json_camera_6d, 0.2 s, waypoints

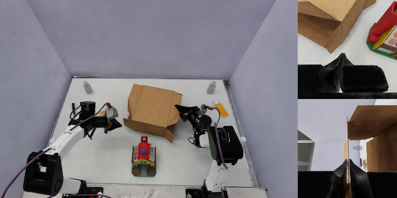R 164 41 983, -45 -74 50, -1 56 83, 3. L -154 140 933, 88 3 48, 29 77 -57, 0. Camera 980, -1 -56 -83
{"right": {"position": [0.164, 0.041, 0.983], "rotation": [0.895, -0.361, 0.263, -0.015, 0.564, 0.826], "gripper": 0.003}, "left": {"position": [-0.154, 0.140, 0.933], "rotation": [0.390, -0.641, -0.661, 0.286, 0.767, -0.574], "gripper": 0.000}}

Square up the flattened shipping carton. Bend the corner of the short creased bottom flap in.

{"right": {"position": [0.157, 0.044, 0.985], "rotation": [0.879, -0.386, 0.280, 0.000, 0.588, 0.809], "gripper": 0.000}, "left": {"position": [-0.154, 0.137, 0.936], "rotation": [0.399, -0.619, -0.677, 0.295, 0.785, -0.544], "gripper": 0.000}}
